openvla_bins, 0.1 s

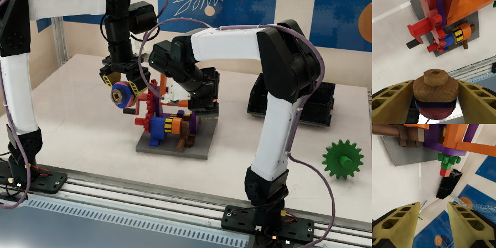R 72 -58 1210, 41 31 86, 5 -95 31, 48. L -151 -87 1248, 10 87 48, 81 21 -54, 68. Camera 756, 0 -85 -52

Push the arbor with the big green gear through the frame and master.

138 129 131 124 133 135 134 130 127 126 133 133 134 73
